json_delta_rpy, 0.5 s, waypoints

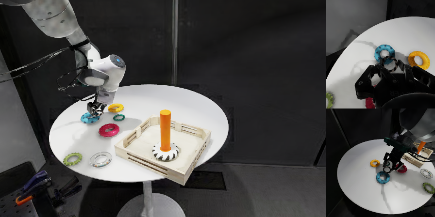R 523 358 60, -13 56 -82, 98 19 -2, 60. Camera 184 -484 528, 61 64 -48, 72 -69 -1

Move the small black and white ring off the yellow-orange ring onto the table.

{"arm": {"position": {"x": -95.6, "y": -39.6, "z": -4.3}, "rotation": {"roll": 0.5, "pitch": -0.7, "yaw": 0.5}, "grip": 0.23}}
